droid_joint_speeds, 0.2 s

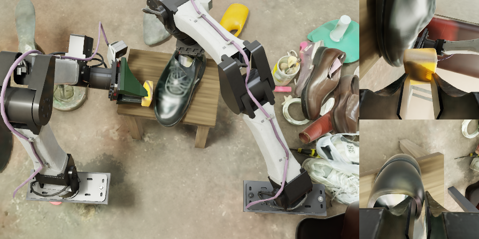R joints 38 143 127 -79 25 50, 377 -47 331, 21 -38 -90, -24 -91 33, 13. L joints -3 106 40 -6 74 -25, 241 98 361, 3 -96 -26, 11 -26 96, 30. Camera -115 -15 1292, 30 2 -95, 5 -100 0

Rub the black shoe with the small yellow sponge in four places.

[0.00, 0.00, 0.00, 0.00, 0.00, 0.00, 1.00, -0.15, -0.06, -0.61, 1.09, -0.20, -0.60, 0.79]
